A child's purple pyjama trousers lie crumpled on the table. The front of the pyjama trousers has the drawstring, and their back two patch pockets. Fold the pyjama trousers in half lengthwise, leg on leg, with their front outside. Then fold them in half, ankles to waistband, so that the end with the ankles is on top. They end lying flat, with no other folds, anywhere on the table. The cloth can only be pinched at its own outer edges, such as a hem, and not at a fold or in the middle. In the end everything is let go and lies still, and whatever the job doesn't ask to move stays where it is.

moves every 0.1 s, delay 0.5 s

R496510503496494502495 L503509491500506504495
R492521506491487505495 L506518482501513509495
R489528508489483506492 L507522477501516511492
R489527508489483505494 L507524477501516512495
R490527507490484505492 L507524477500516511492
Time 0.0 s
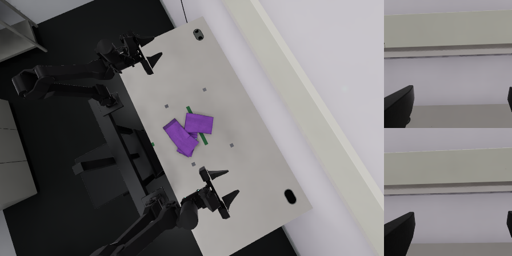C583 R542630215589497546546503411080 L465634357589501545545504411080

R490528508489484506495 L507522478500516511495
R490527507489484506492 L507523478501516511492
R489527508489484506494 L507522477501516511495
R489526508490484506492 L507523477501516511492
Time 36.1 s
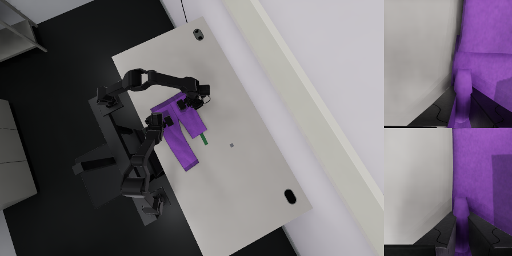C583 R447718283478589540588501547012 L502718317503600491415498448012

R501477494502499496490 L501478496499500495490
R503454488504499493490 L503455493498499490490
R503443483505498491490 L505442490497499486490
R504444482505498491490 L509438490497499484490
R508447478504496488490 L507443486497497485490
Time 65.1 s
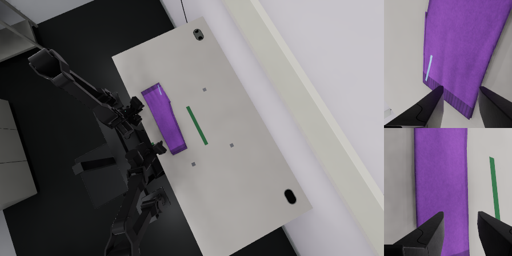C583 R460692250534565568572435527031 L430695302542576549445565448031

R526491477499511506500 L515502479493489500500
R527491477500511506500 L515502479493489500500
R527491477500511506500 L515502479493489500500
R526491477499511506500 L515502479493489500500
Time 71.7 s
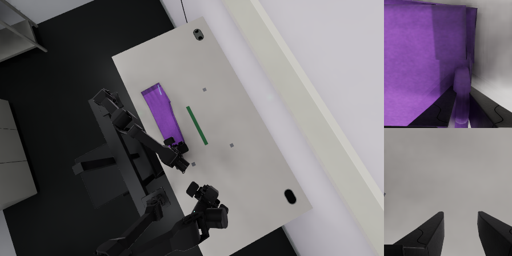C583 R526670193540589523581478445031 L478717238504600506546504411012

hold
hold
L499478503497500498490
L497457505493499496490
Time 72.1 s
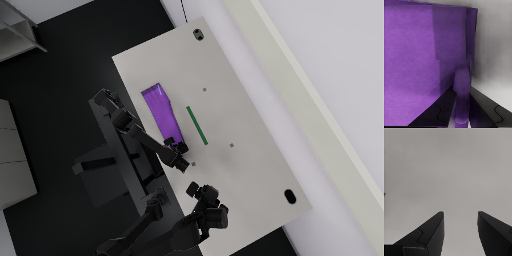C583 R526670193540589523581478445031 L478717238505600506546503411012

L495449510491499495490
L494449511490500495490
L491455517491500495490
L490455519490499495490
L488458523491499495490
L486460525491500495490
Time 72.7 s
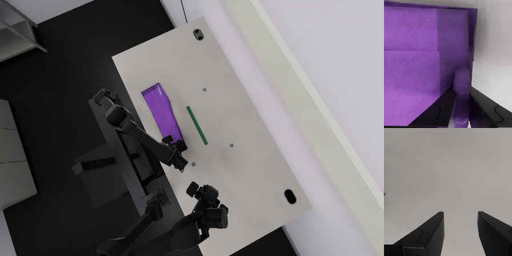C583 R526670193540589523581478445031 L477702240510599497547493412012

L486461526491500495490
L486460525490500495490
L485461527490499495490
L484463530491499495490
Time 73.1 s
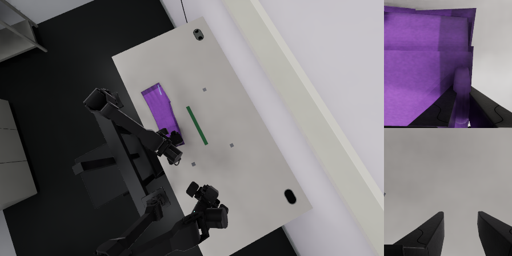C583 R526670193540589523581478445031 L473687247515598486547480414012

L482466533491500495490
L481469536491500495490
L482476534492500495490
L483481531493499496490
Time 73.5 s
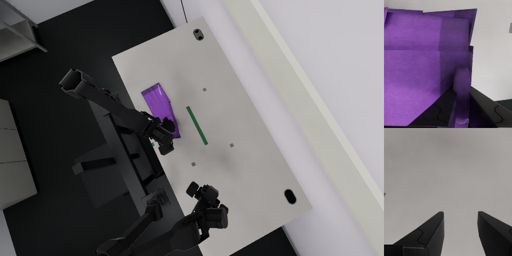C583 R526670193540589523581478445031 L468671257522594474546466418012

L484485528494500497490
L485488529494500497490
L483492530494500497490
L483493530494500496490
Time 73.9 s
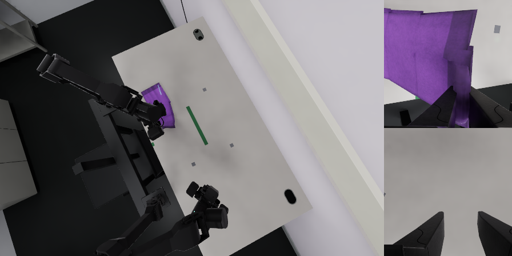C583 R526670193540589523581478445031 L460658273530588463544453424012

L483497530494500496490
L483502531494500496490
L482505531494500496490
L483509530494500496490
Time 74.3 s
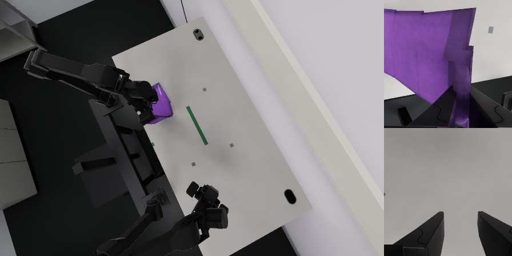C583 R526670193540589523581478445031 L455654283533584456543445428012

L484513528494500497490
L485515528494499497490
L485517527494499496490
L486520526494500496490
